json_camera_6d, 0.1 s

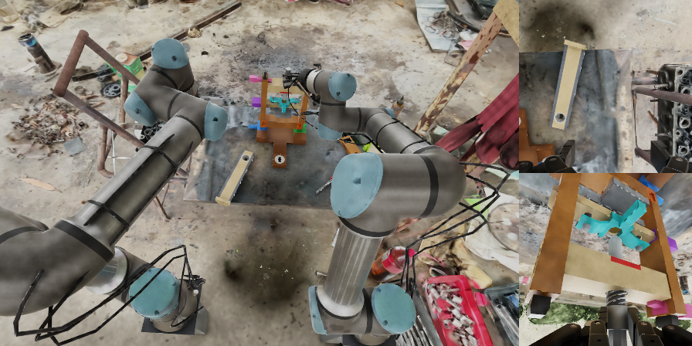R 106 -349 1063, -41 -36 84, -88 38 -27, 24. L -204 -154 937, -1 36 93, -99 -10 3, 81. Camera 1015, 2 -54 -84
{"right": {"position": [0.106, -0.349, 1.063], "rotation": [0.221, 0.851, 0.477, -0.883, 0.382, -0.272], "gripper": 0.024}, "left": {"position": [-0.204, -0.154, 0.937], "rotation": [-0.107, 0.927, -0.361, -0.994, -0.105, 0.026], "gripper": 0.081}}

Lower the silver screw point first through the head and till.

{"right": {"position": [0.106, -0.344, 1.070], "rotation": [0.221, 0.850, 0.478, -0.883, 0.382, -0.271], "gripper": 0.000}, "left": {"position": [-0.204, -0.154, 0.937], "rotation": [-0.107, 0.926, -0.361, -0.994, -0.105, 0.026], "gripper": 0.081}}
